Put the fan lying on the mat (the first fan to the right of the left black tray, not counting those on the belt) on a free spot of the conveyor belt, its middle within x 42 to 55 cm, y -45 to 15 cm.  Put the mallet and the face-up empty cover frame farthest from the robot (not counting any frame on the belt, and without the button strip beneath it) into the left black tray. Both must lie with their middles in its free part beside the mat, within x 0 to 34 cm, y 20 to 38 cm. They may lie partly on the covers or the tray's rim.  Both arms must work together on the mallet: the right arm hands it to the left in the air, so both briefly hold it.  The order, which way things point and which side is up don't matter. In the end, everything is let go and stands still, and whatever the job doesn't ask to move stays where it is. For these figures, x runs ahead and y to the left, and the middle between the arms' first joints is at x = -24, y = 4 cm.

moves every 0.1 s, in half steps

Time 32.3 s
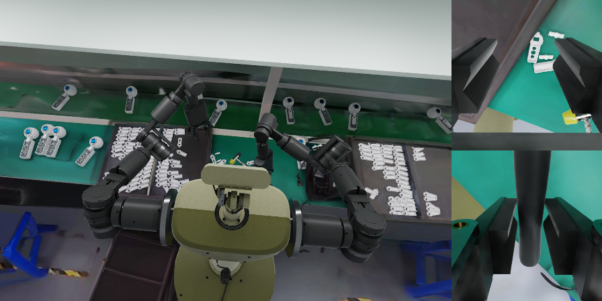C560 R546794376517597485563501577020e595731369 L476776422515597483586496551041e424722390

R415490567506500505490 L605494455485464491507
R415490565504500506490 L603506455485464491505
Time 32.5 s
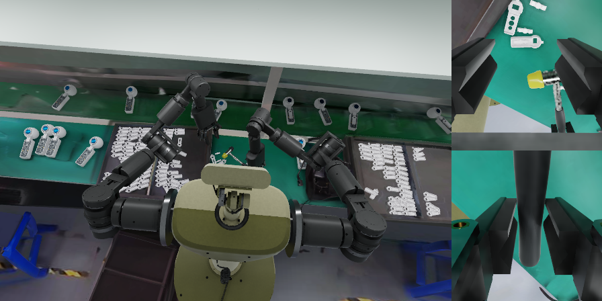C560 R537793383515598487563501577020e587726370 L487775417521596480577496563044e429723388

R423490561504500506490 L589514460485468493506
R430490554504500506490 L577516465488474495500e512508495
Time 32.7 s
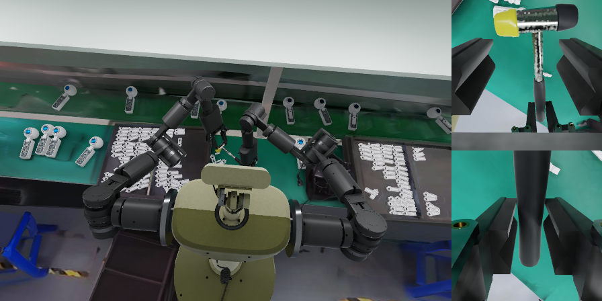C560 R529792390513598488563501577020e580722370 L497777413526594478569498572047e433724386

R449492538 L556512475492482495500e494500502
R468496525502500502490 L535508483496490496500
